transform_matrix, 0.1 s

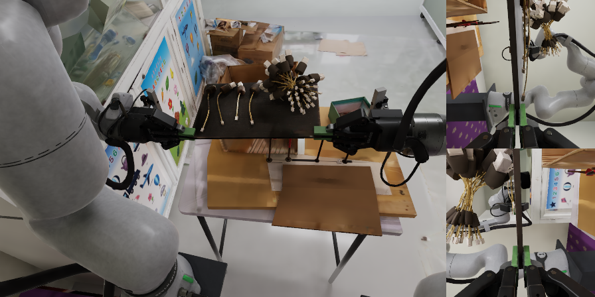R 337 -46 245, -6 100 -5, 3 -5 -100, 4. L 295 257 243, 7 -99 -8, -2 -8 100, 3. Camera -102 2 710, 59 26 -76, 25 -96 -13
right matrix: 0.998 0.028 -0.056 0.337 0.057 -0.051 0.997 -0.046 0.025 -0.998 -0.053 0.245; gripper: 0.004
left matrix: 0.998 -0.020 0.066 0.295 0.064 -0.077 -0.995 0.257 0.025 0.997 -0.076 0.243; gripper: 0.003

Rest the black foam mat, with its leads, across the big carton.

right matrix: 0.997 0.017 -0.074 0.384 0.075 -0.052 0.996 -0.032 0.014 -0.998 -0.053 0.240; gripper: 0.000
left matrix: 0.998 -0.014 0.064 0.345 0.063 -0.057 -0.996 0.270 0.018 0.998 -0.056 0.244; gripper: 0.000
